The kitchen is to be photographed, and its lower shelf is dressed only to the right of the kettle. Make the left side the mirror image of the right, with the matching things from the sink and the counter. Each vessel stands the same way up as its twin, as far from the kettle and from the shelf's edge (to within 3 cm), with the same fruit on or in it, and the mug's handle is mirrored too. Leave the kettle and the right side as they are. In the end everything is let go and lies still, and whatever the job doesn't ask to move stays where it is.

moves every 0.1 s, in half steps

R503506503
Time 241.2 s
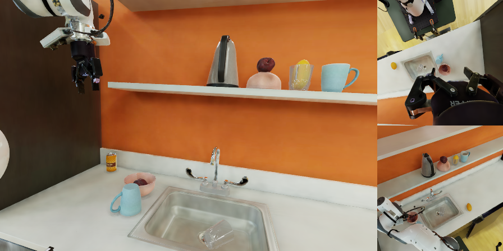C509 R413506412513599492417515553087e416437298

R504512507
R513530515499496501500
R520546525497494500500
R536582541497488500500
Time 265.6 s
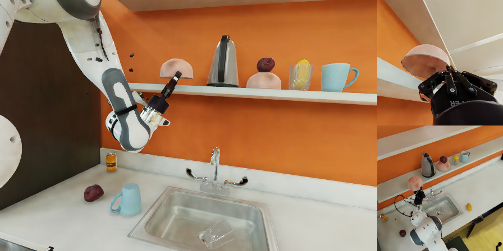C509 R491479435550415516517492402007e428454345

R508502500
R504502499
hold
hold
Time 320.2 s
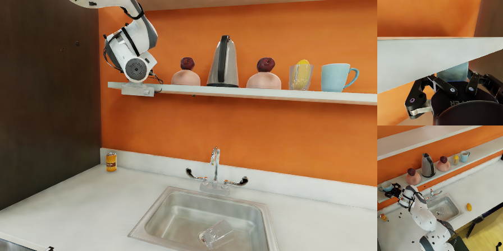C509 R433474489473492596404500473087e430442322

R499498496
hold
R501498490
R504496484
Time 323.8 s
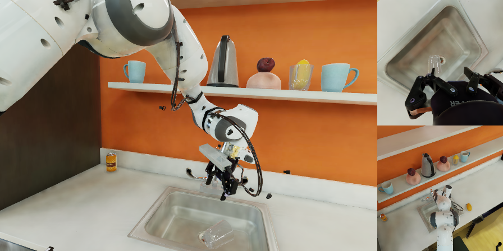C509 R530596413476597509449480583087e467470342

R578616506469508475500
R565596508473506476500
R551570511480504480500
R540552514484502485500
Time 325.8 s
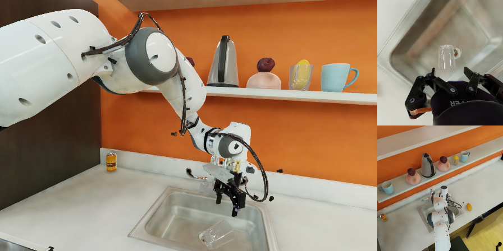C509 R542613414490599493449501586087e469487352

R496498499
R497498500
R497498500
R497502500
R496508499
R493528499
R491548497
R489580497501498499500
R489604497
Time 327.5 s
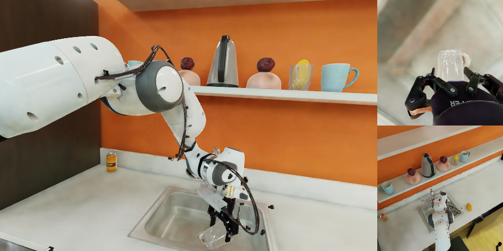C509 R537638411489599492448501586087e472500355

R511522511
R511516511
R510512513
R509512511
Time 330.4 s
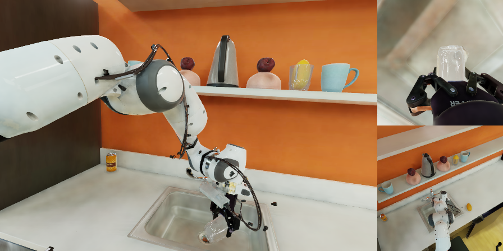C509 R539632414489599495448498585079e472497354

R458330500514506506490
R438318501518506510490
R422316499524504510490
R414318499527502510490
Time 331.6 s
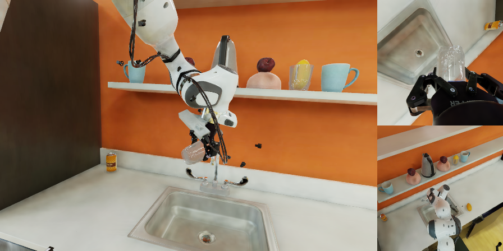C509 R511556428482589542442456568079e448447324

R418342498546478470490
R421344498548478466490
R422344497548478460490
R422346497548478457490
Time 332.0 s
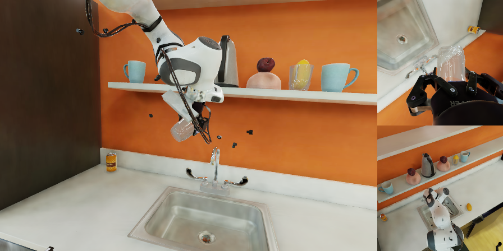C509 R499532433486577562427449547079e435439310

R422346497549478453490
R421348498549478450490
R421350498548482446490
R421352498546484444490
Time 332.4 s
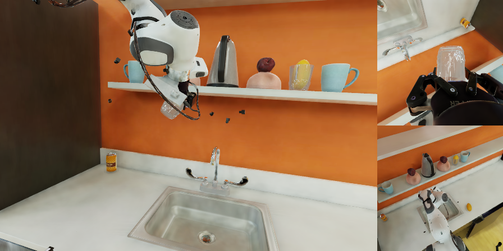C509 R486507437492559580412458523079e422436298

R421354501543488442490
R421354501543490442490
R422358511539494443490
R424362518538498444490
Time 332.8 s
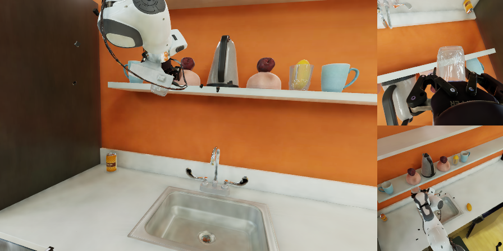C509 R472484440499539592403479508079e415437288

R434378533531502454490
R444388549526506462490
R464416568518510473490
R480438586511512483490
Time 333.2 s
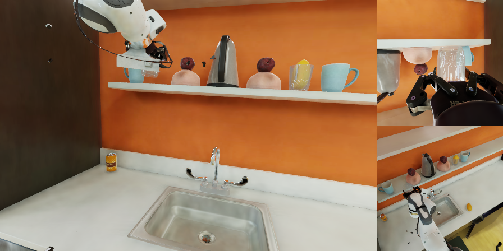C509 R460467447504523597400495505079e413437287

R501470605504512490490
R518492619500510494490
R535508616499510496490
R545516608497510497490
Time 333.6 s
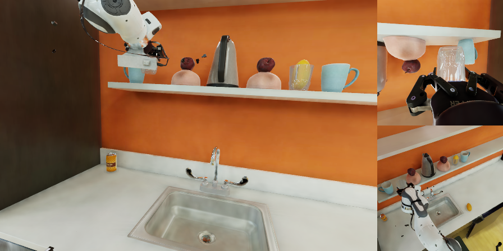C509 R457464461505521598400497506079e417437298

R546518590497510497490
R542516575497508497490
R535512553497508497490
R530508538497508497490
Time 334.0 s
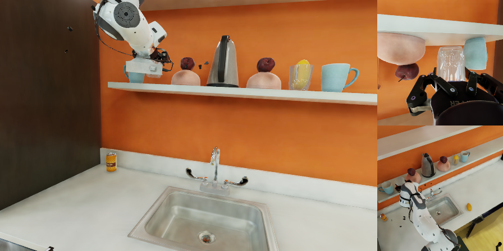C509 R460466472505521598400497506079e422438309

R526504522497508497490
R521502513496508499490
R520502505496508499490
R518504501494508497490
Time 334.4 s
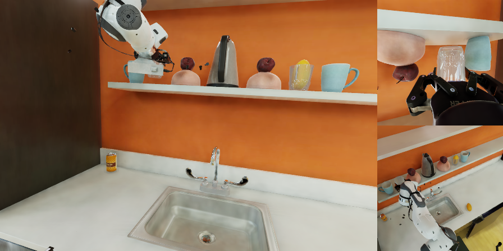C509 R461466474505520598400497506079e424438312

R518504498494508497490
R518506498494508497490
R516504501496506499490
R510502501
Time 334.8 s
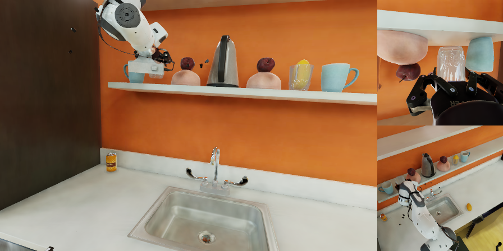C509 R462467474508522597400499509079e424438312

R507502501
hold
hold
hold
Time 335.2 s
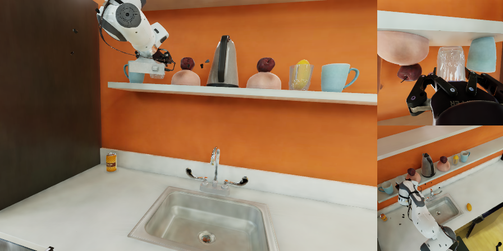C509 R463467474509523597400498510079e424439313

hold
R499502504
R500504508
R503512523
R505520535
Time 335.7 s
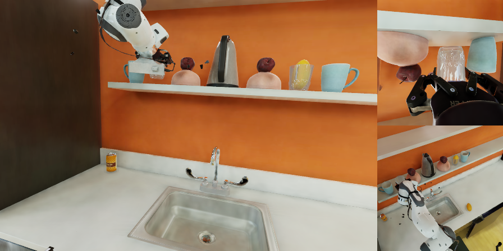C509 R463467475509523597401498510079e425439314

R508528541
R509534542
R506532537
R503530528
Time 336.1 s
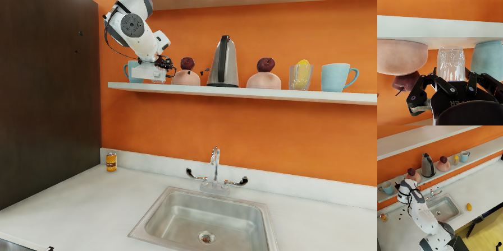C509 R464473480509523597401496510079e428441319

R502520518
R500512511
R497504509
R496500504
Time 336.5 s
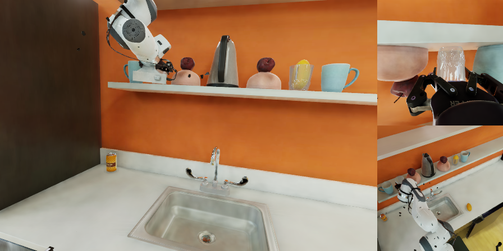C509 R465475482509523597401496510079e429441321

R496500504
hold
hold
hold
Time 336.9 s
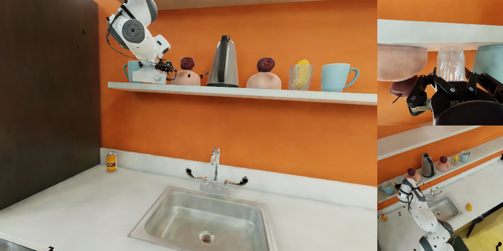C509 R464475482509523597401497510079e429442322

R500500500501500496514
R500500500501500499509
R501500499501500499509
hold
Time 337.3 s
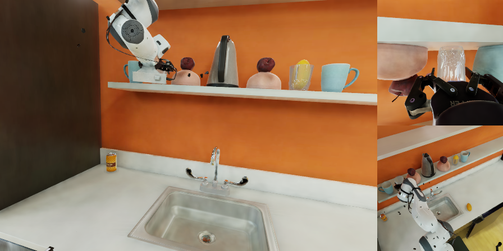C509 R464474482509522597401498510087e429442322

hold
hold
hold
hold
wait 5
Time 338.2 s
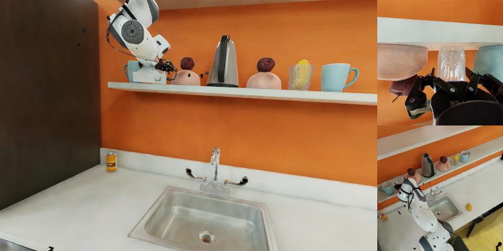C509 R464474482509522597401498510087e429442322

hold
hold
R499498493
R498494484
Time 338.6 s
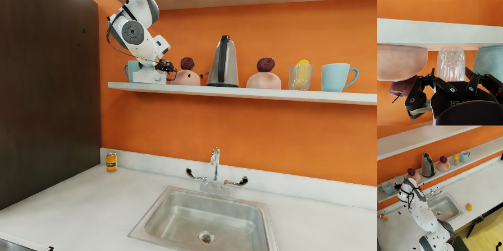C509 R464475482509522597400498510087e429442322

R497484463
R494474441
R489456405
R483442374
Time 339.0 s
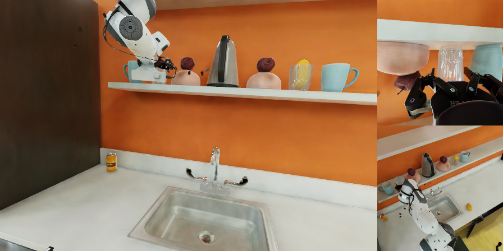C509 R464473478509522597400499510087e427440318

R491450363499500504500
R500466360497502506500
R524498364493506516500
R542524371493508524500
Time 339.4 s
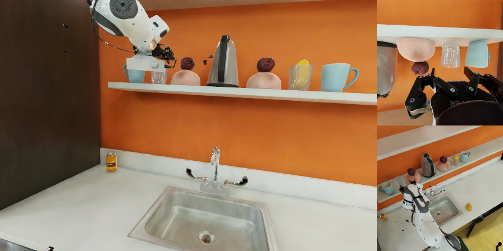C509 R467466459511523597401497512087e419437300

R567554378491516538500
R582574382489522551500
R592588392489528562500
R597594401491532569500
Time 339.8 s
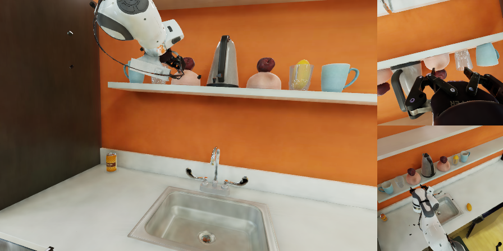C509 R482477443516531594407474525087e417436292

R598598408492536574500
R601598414494540575500
R604600417497544575500
R605600421498546576500
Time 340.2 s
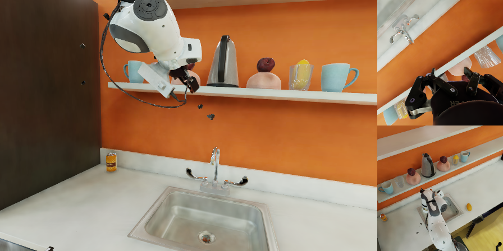C509 R497491431521540589426447541087e419436290

R608602424499550578500
R611606427499552578500
R612608428501556576500
R611608430501558576500
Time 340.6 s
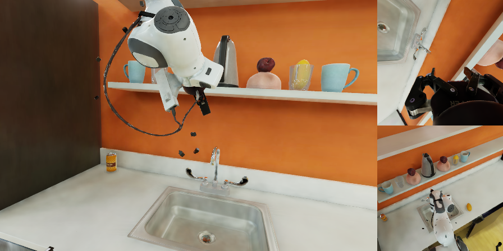C509 R515510417527550582470423557087e424436294

R610608428504560576500
R610608425504562576500
R610608422505564575500
R610608422505566572500
